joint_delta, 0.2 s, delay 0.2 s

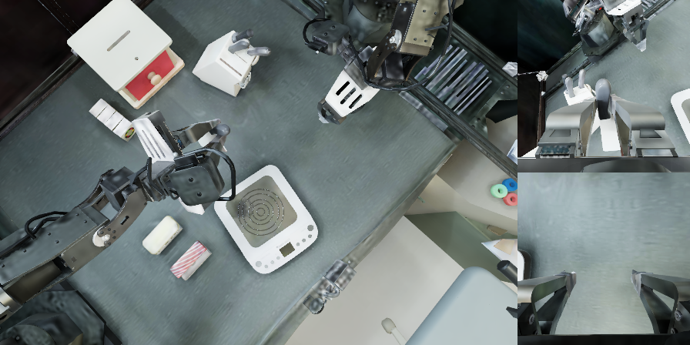R joints 32 -19 52 -20 52 136, -79 -240 89, 19 21 -96, 0 -98 -21, 61. L joints 1 -2 30 -25 -2 64, 12 -34 222, 1 -89 -45, -78 28 -55, 13. Camera -137 24 710, 12 -11 -99, -72 -69 -1

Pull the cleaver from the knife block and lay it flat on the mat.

L481438563633603400487
